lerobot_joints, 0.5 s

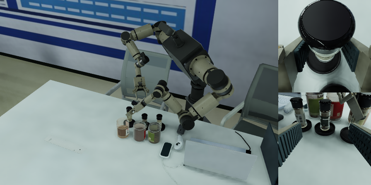R joints 18 84 136 98 126 35 132, 352 30 127, 22 91 -35, 97 -24 0, 61. L joints 3 93 112 89 147 97 10, 480 129 98, 43 -51 -74, -76 -65 1, 38. Camera 927 1531 1276, -29 -77 -56, -94 35 0
{"right_j1.pos": 18.1, "right_j2.pos": 83.8, "right_j3.pos": 135.8, "right_j4.pos": 98.4, "right_j5.pos": 126.0, "right_j6.pos": 34.7, "right_j7.pos": 131.9, "right_grip.pos": 81, "left_j1.pos": 3.4, "left_j2.pos": 93.4, "left_j3.pos": 112.2, "left_j4.pos": 89.2, "left_j5.pos": 146.5, "left_j6.pos": 96.5, "left_j7.pos": 10.0, "left_grip.pos": 50}

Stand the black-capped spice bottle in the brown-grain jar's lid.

{"right_j1.pos": 18.1, "right_j2.pos": 83.8, "right_j3.pos": 135.8, "right_j4.pos": 98.4, "right_j5.pos": 126.0, "right_j6.pos": 34.7, "right_j7.pos": 131.9, "right_grip.pos": 82, "left_j1.pos": 4.7, "left_j2.pos": 93.1, "left_j3.pos": 112.2, "left_j4.pos": 90.1, "left_j5.pos": 146.9, "left_j6.pos": 96.1, "left_j7.pos": 10.2, "left_grip.pos": 0}
